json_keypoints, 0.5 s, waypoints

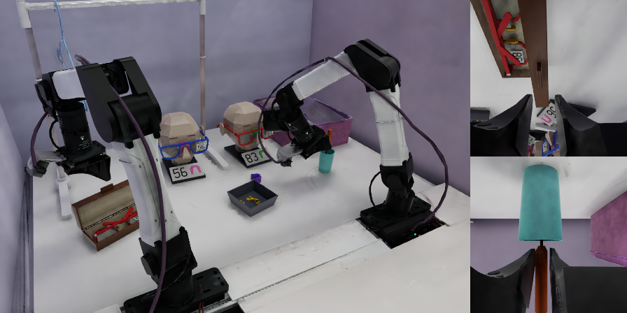R 285 -287 92, 0 -58 -82, 100 0 0, 13. L 342 388 142, 2 1 -100, 94 35 2, 25. Camera -466 417 610, 78 -39 -49, -45 -89 1
{"right": {"points": [284.8, -217.7, 190.2, 268.5, -286.8, 92.1, 301.1, -286.8, 92.1]}, "left": {"points": [339.1, 386.4, 261.8, 362.8, 396.0, 142.4, 320.4, 380.3, 141.3]}}

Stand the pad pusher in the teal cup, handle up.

{"right": {"points": [280.9, -219.1, 184.8, 255.9, -288.7, 87.3, 303.9, -288.6, 86.7]}, "left": {"points": [337.6, 390.4, 263.3, 357.4, 396.7, 142.9, 313.9, 380.9, 143.8]}}
